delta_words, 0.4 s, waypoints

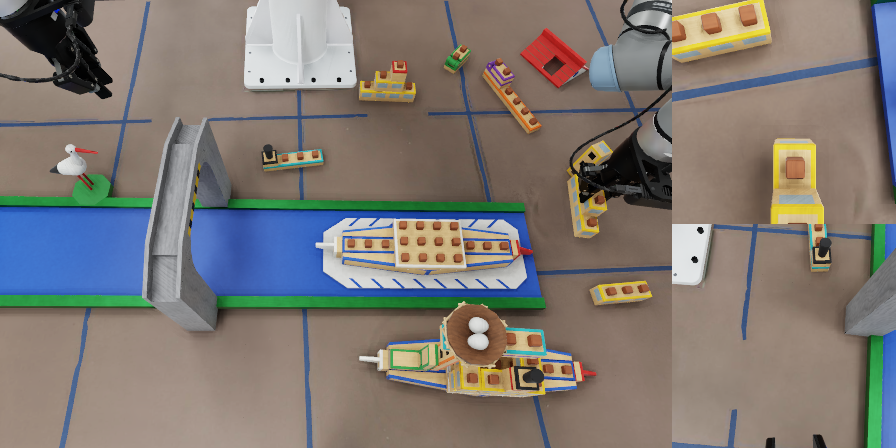R -376 594 535, 26 96 4, 16 0 -99, 29. L 528 707 398, 1 100 0, -99 1 12, 32. Camera 791, 4 91 42, 100 -5 0

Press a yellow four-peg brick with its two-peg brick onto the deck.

R right 0 tipaway 0 open 1 L right 1 up 8 tipaway 0 close 32
